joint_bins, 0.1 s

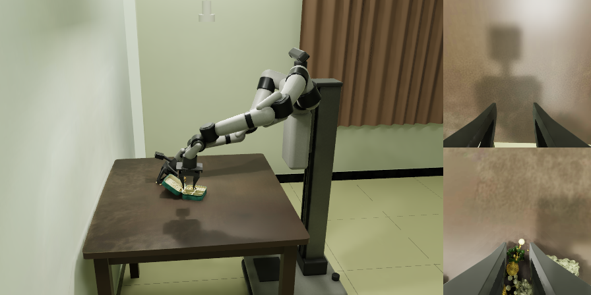R joints -14 -29 5 -59 -19 33 3, 648 9 15, 73 12 -68, 10 -99 -7, 22. L joints -60 53 -62 -74 -6 7 -66, 513 338 134, 7 -3 -100, -100 3 -7, 34. Camera 531 1799 831, -10 -93 -34, -99 10 0

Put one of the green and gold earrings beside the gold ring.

128 128 126 125 128 129 128 63 128 128 128 128 128 128 128 100
